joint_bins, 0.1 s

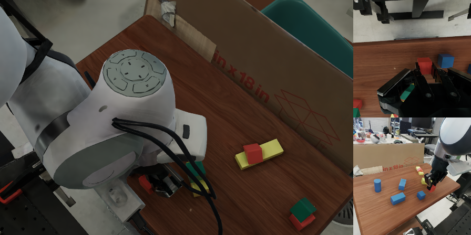R joints 6 24 -6 -140 7 165 -6, 477 -5 48, 1 0 -100, -1 100 0, 29. Camera 328 -243 792, 31 36 -88, 75 -66 0

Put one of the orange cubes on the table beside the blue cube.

128 128 128 128 128 128 128 1
